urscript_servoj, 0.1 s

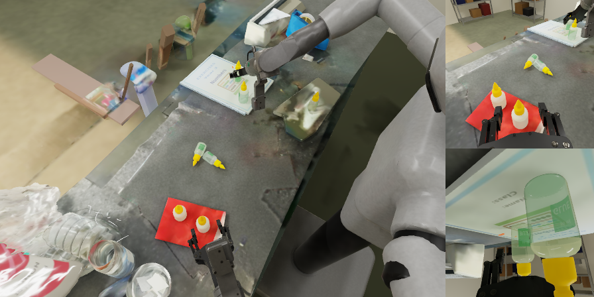R joints 99 32 -124 -87 -31 17 65, 581 -257 63, 56 -39 -73, 58 82 1, 55. L joints -53 117 97 -126 -71 -26 -21, 329 304 131, 77 -56 -31, -59 -81 0, 56. Camera 201 427 761, 30 -44 -84, -83 -56 0
servoj([1.7364, 0.5622, -2.1695, -1.5175, -0.5342, 0.2977, 1.1373]) # right
rq_move(61) # right
servoj([-0.9163, 2.0447, 1.6971, -2.1935, -1.2342, -0.4580, -0.3659]) # left
rq_move(58) # left

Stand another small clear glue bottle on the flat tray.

servoj([1.8329, 0.5630, -2.1172, -1.6042, -0.4718, 0.2285, 1.2112]) # right
rq_move(57) # right
rq_move(56) # left
